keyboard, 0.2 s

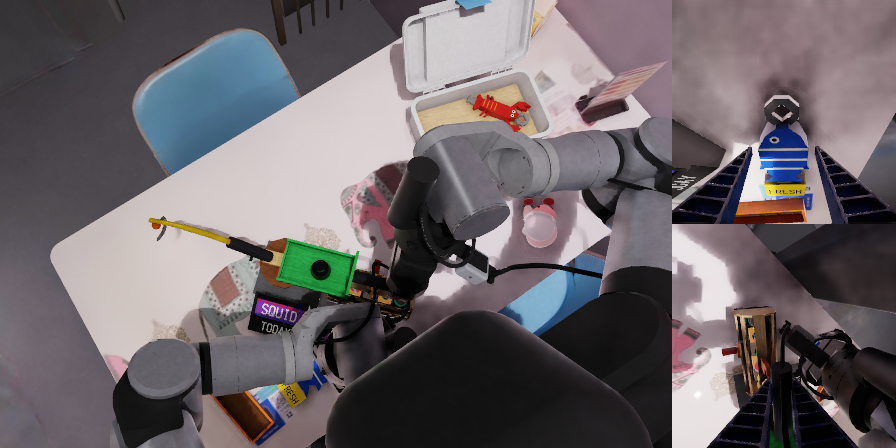R 91 807 92, -9 94 -33, -24 -34 -91, 19. L -20 996 -36, -16 98 -11, 57 0 -82, 64. Camera 1014, 0 97 24, 100 0 0

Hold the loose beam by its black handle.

R> x14 L> d2 r9 w1
